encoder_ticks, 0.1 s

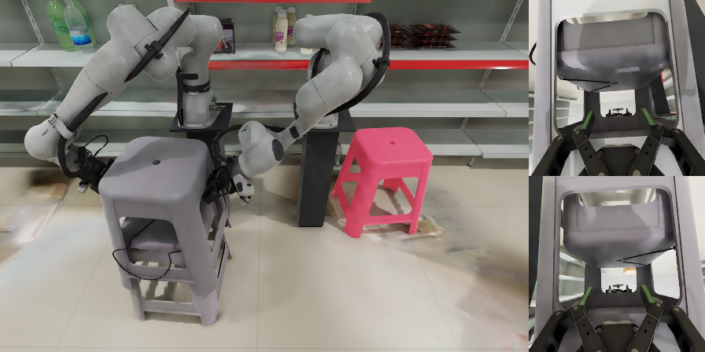R joints 19 -78 127 -116 -22 178 -62, -441 199 576, 9 79 -60, -99 10 -1, 86. L joints 1 -71 130 -103 80 79 7, -416 463 576, -7 -80 -60, 100 -10 1, 86. Camera -1276 -33 1349, 77 0 -64, 0 -100 0
2264,1162,3491,733,1803,4073,1348,86,2054,1239,3524,880,2960,2943,2126,86

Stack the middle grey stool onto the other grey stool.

2233,1073,3490,813,1823,4077,1377,86,2028,1192,3562,937,2984,2941,2122,86
